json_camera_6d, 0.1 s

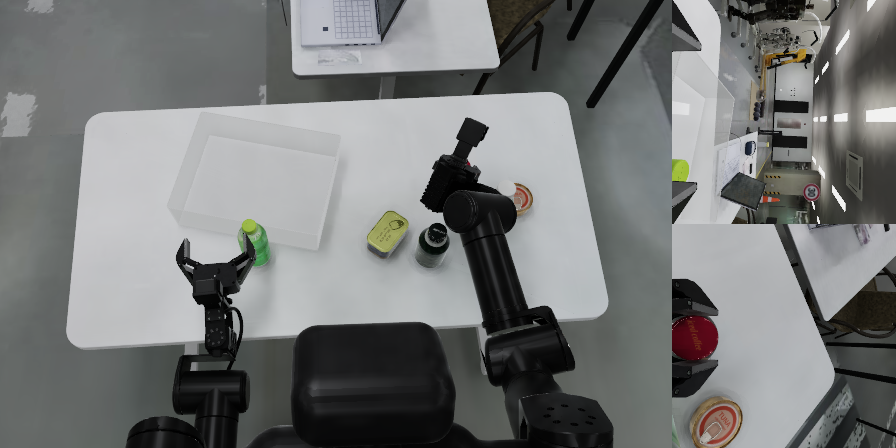R 273 -124 1310, 35 -26 90, 87 45 -21, 43. L -234 15 1174, -9 -93 37, 100 -9 4, 107. Camera 1243, 1 -44 -90
{"right": {"position": [0.273, -0.124, 1.310], "rotation": [0.351, -0.855, -0.382, 0.869, 0.449, -0.206], "gripper": 0.043}, "left": {"position": [-0.234, 0.015, 1.174], "rotation": [0.001, -0.368, -0.930, 0.996, -0.087, 0.036], "gripper": 0.107}}

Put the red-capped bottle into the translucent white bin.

{"right": {"position": [0.274, -0.124, 1.310], "rotation": [0.351, -0.855, -0.382, 0.869, 0.450, -0.207], "gripper": 0.025}, "left": {"position": [-0.234, 0.015, 1.174], "rotation": [0.001, -0.368, -0.930, 0.996, -0.087, 0.036], "gripper": 0.107}}
